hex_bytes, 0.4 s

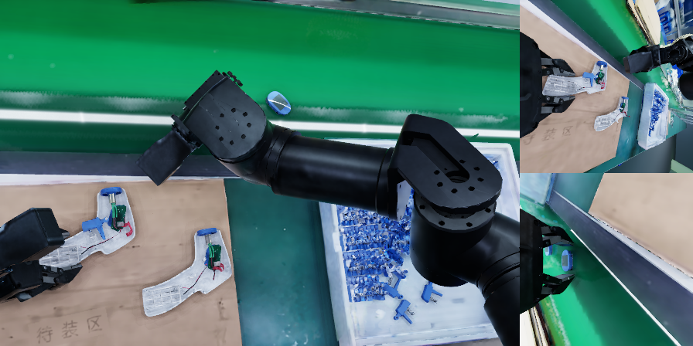R 221 856 402, 32 89 33, -72 0 69, 60. L -5 832 161, 65 69 31, 43 0 -90, 42. Camera 856, 30 89 34, 95 -32 0

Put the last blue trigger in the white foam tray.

7CB80B74C7FA80C7FF6E27FD7FC7FE8077FC7FEFFF
